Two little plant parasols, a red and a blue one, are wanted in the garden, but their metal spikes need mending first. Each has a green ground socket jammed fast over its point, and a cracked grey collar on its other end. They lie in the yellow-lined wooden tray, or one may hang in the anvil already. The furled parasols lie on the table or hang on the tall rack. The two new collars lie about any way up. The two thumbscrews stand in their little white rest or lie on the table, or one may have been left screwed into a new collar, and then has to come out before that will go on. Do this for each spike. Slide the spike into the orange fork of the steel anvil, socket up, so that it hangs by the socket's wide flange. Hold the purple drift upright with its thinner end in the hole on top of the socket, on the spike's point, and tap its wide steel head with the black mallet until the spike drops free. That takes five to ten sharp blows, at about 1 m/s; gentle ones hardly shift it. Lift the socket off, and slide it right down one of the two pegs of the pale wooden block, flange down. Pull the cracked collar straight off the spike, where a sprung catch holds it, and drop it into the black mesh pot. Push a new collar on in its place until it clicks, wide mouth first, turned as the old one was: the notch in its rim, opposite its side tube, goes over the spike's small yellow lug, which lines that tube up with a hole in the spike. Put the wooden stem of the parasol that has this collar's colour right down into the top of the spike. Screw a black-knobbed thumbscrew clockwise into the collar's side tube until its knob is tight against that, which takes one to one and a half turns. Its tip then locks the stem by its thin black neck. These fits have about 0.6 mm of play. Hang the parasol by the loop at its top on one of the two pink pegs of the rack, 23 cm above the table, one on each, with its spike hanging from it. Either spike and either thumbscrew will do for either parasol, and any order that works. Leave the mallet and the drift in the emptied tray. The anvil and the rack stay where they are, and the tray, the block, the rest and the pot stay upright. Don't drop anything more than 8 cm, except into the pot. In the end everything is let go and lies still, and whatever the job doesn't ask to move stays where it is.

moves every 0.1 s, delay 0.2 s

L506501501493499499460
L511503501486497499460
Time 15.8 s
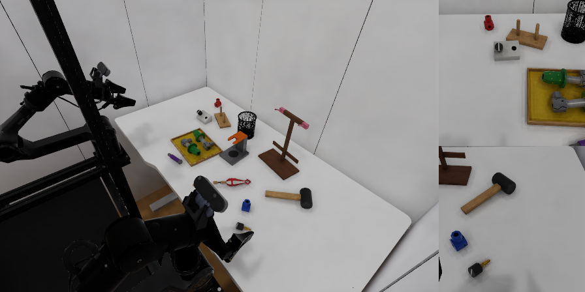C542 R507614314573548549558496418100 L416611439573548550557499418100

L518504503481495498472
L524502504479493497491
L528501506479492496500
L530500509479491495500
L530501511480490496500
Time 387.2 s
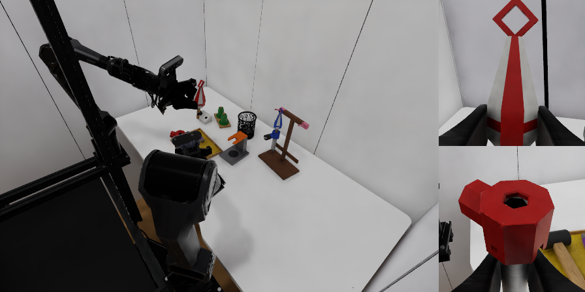C542 R467625387454517587588503546018 L485584383581500441441511420030

R501485503506497496490 L477501489499507498490
R502486504506497496490 L480503490499506499490
R502487504505497496490 L483503492499505499490
R502488503504498497490 L488501493500503499490
R502490503504499497490 L490502495
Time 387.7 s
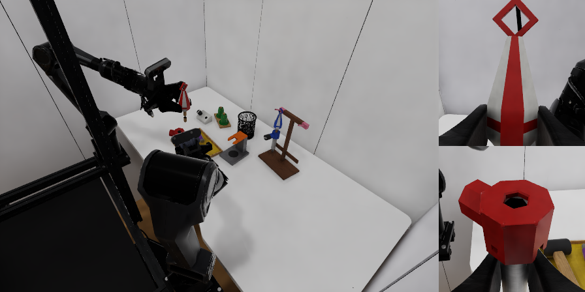C542 R467623388450515585586497551018 L476584379576497435435512425030

R502490503504499498490 L492504496500502499490
R502489504504499498490 L492506498
R502489504504499497490 L493506498499502500490
R502490504504499497490 L494504498
R502491503503500498490 L495501499
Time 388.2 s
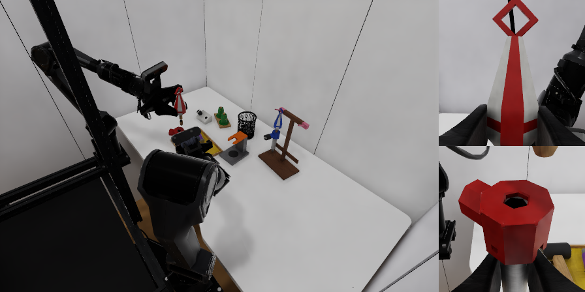C542 R467622388448515584585494553018 L474586378574498433434512426030

R502491503503500499490 L496499499
R503492503503500499490 L497498499
R503492503503500499490 L498498500
R502493503 L498498500
R500495502 L497498500
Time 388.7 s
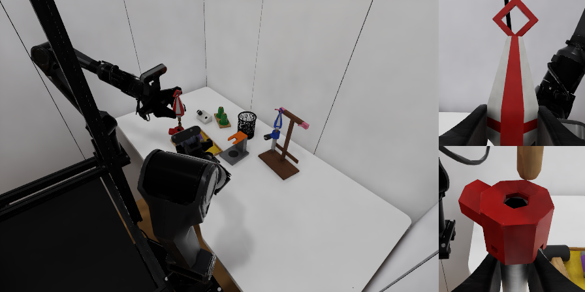C542 R467621388448515584584492554018 L473588378573498432433512427030

R500497501 L498498500
hold
hold
hold
hold
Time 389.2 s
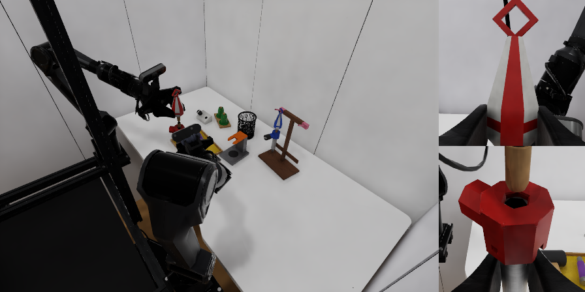C542 R468619389448514584584491553018 L472587378573497432433512427030

L499502501
L499503503502500500490
L500504503
L500505502
L500505500
L500506500
L500506500
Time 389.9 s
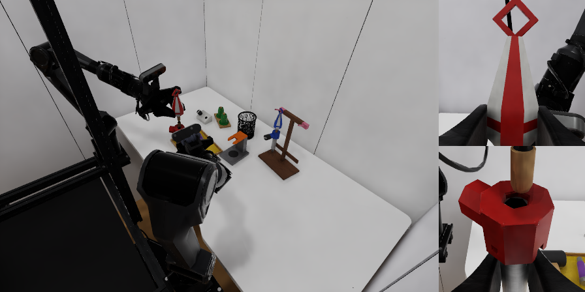C542 R468619389448514584584491553018 L472588379574497432433512427030

L500506500
L501507500
L501508500
L501510501
L501512502
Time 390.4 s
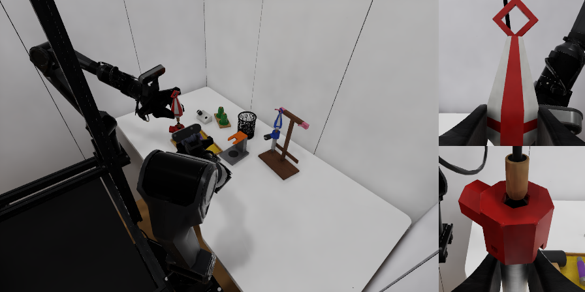C542 R468619389448514584584491553018 L471589379573497432433513427030

L502514502
L503517503501499503490
L503520503501499504490
L504523504502499504490
L504525504502499505490
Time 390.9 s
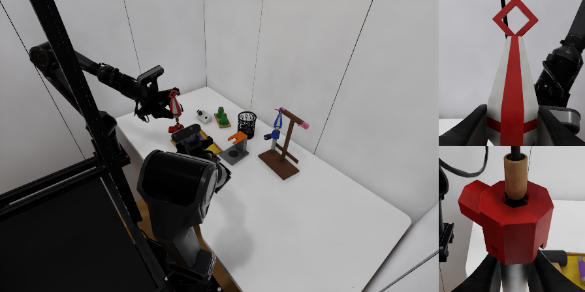C542 R467620389448514584584491554018 L471589379572493431432514428030

L504527504503498505490
R500498500 L504529504503498506490
R500498500 L500500500500500500490
R500497500 L500500500
R500497500 L501503500
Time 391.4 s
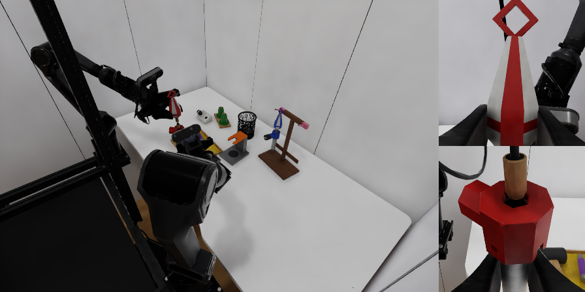C542 R468620389448515584584491554018 L470589379571490431432515428030

L501504500
L502505500
L502505500
L504502498503499505490
L507498495504498508490
L506498496504499507490
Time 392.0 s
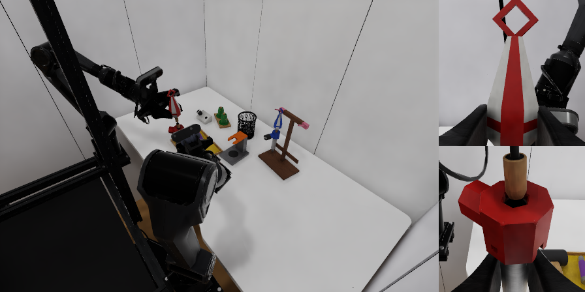C542 R467620389448514584584491554018 L470589379571490431432514428030

L503500497502499504490
R500503499 L501499498
R500503499 L500499498
R500503500 L500498498
R500503500 L500497498
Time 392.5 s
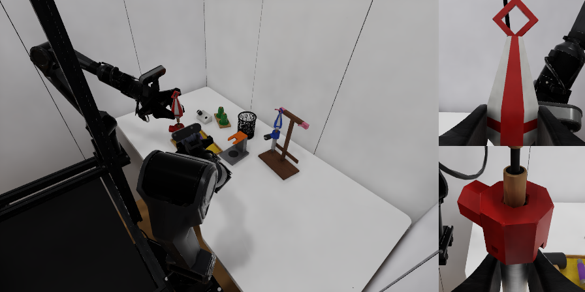C542 R468619389448513584584491553018 L472589379573497432432512427030

R500503499 L500497499
R500503500 L500497499
R500503500 L500497499
R500503500 L500498500
R500502500
R500502500
R500502500
R500502500
R500502500
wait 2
L500500501501500500490
L500502501
L500503501
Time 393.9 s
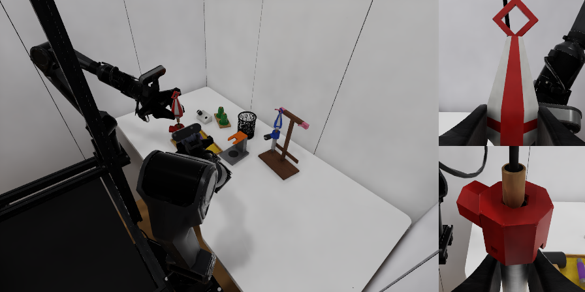C542 R468619389448513584584491553018 L472589378573497432432512427030

L500506501
L500508502
L500510502
L500514502
L500517502
